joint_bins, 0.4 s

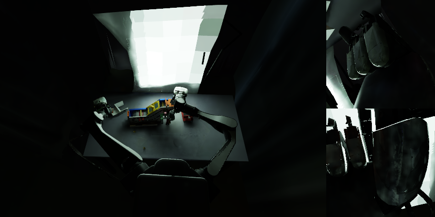R joints 4 -87 64 -64 -75 24, 507 1 232, 19 49 -85, -93 36 0, 18, tips 30 93 73, 33 49 76, 27 73 8, 43 70 -3, 56 69 -17. L joints 69 -46 81 -75 -29 66, 473 500 94, 38 -41 -83, 73 68 0, 35, tips 26 -100 81, 27 -38 83, 22 -72 16, 38 -71 6, 54 -70 -5. Camera -198 31 1221, 54 4 -84, 9 -100 2

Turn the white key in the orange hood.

127 103 146 125 81 150 0 128 128 128 128 128 128 128 128 128 128 128 128 128 128 128 128 128 128 128 128 128 107 128 128 128 128 128 128 128 128 128 128 128 128 128 128 128
